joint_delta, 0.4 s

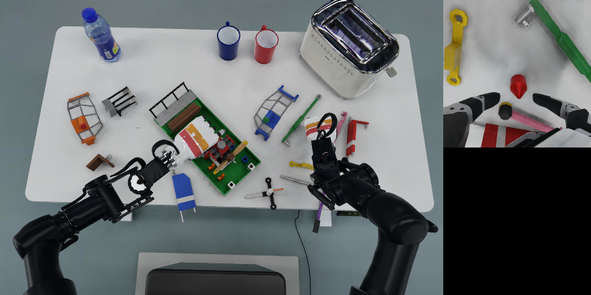R joints 92 -17 -54 70 -49 -14 -27, 516 -275 47, 6 -19 -98, 99 17 2, 35, tips -8 103 205, -9 161 209, -16 119 145, -37 123 145, -55 128 144. L joints -53 22 -12 -75 128 15 9, 479 25 112, 33 -31 -89, 61 -66 45, 43, tips -16 113 185, -12 184 187, 1 134 131, 21 141 129, 39 150 128. Camera 182 -12 1023, 29 1 -96, 4 -100 0

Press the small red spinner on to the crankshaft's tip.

R486525489482492497472499t500501500i500499500m500500500 L500500500500500500500457t500499500i500499500
